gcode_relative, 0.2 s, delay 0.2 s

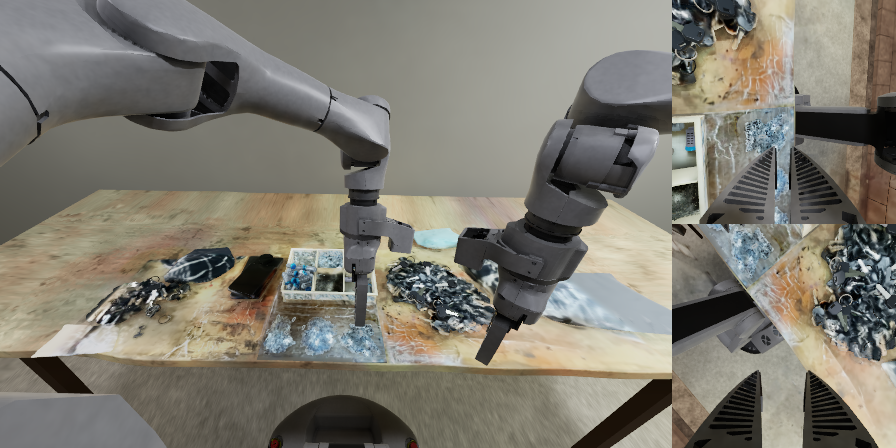R 64 -241 119, 0 0 -100, 78 -62 0, 58. L 144 -21 83, -33 1 -94, -94 2 33, 17. Base. Camera -225 23 552, 84 1 -54, 1 -100 0

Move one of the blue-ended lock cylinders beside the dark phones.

T1 G91 G1 X0.0 Y0.0 Z0.0 A0.0 B0.0 C0.0 S57.7
T2 G91 G1 X0.0 Y0.0 Z0.0 A0.0 B0.0 C0.0 S17.4
M100 (base) 9.3 -0.2 0.0
